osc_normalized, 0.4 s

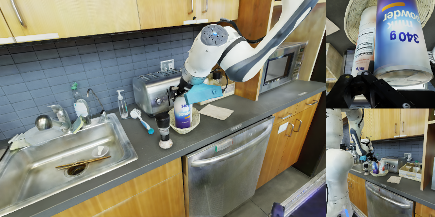R 543 252 174, 66 -10 -74, 16 99 0, 75. Camera -13 612 450, 81 -38 -44, -47 -88 -10

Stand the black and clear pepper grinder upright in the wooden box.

[0.002, -0.002, -0.008, -0.009, 0.014, -0.001, -1.00]
